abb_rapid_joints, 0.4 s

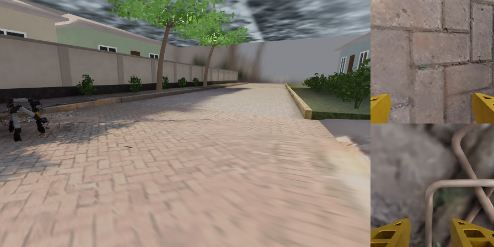R joints -1 88 46 -38 -1 -8, 273 -312 25, 17 2 -99, 13 -99 0, 32. L joints 3 93 90 -74 27 20, 335 254 218, 23 -44 -87, -39 -86 34, 71. Camera -216 -3563 759, 69 69 -22, 71 -71 0
T_ROB_R: MoveAbsJ [-1.3,87.7,46.1,-38.5,-1.4,-8.3], vmax, fine, tool0;
T_ROB_R: g_MoveTo 31.9;
T_ROB_L: MoveAbsJ [3.3,92.9,90.1,-73.9,27.2,20.2], vmax, fine, tool0;
T_ROB_L: g_MoveTo 70.6;

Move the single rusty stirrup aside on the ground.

T_ROB_R: MoveAbsJ [-1.3,87.6,46.1,-38.6,-1.5,-8.3], vmax, fine, tool0;
T_ROB_R: g_MoveTo 0.0;
T_ROB_L: g_MoveTo 71.0;
